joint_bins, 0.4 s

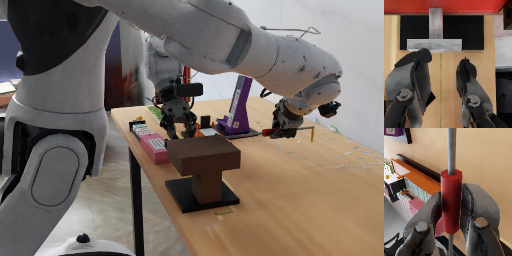R joints -24 -38 13 -71 32 1 57, 470 -200 115, 12 70 -70, -1 -71 -71, 18. L joints 16 -73 22 -102 32 4 -21, 230 -142 96, -1 -72 -69, -100 2 -1, 23. Camera -75 -1043 442, 33 89 -31, 94 -34 0

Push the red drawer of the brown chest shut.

115 157 127 83 130 135 110 0 128 128 128 128 128 128 128 51
